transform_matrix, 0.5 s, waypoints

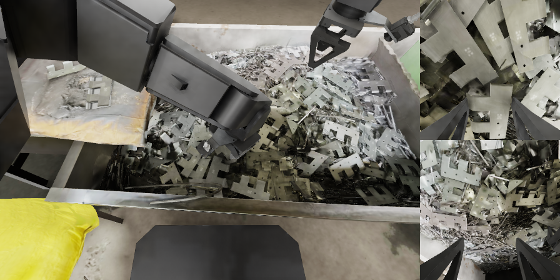R 588 -214 245, 5 7 -100, -85 52 -1, 65. L 447 -17 75, -2 18 -98, 76 64 10, 52. Base. Camera 219 23 503, 51 0 -86, 0 -100 0
right matrix: -0.520 -0.852 0.054 0.588 -0.849 0.523 0.074 -0.214 -0.091 -0.007 -0.996 0.245; gripper: 0.065
left matrix: -0.647 0.762 -0.023 0.447 0.748 0.640 0.179 -0.017 0.151 0.098 -0.984 0.075; gripper: 0.052
base: 0.000 0.000 0.000

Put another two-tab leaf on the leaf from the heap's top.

right matrix: -0.520 -0.853 0.054 0.588 -0.850 0.522 0.074 -0.214 -0.091 -0.007 -0.996 0.245; gripper: 0.066
left matrix: -0.584 0.811 -0.032 0.475 0.800 0.582 0.145 0.019 0.136 0.059 -0.989 0.162; gripper: 0.038
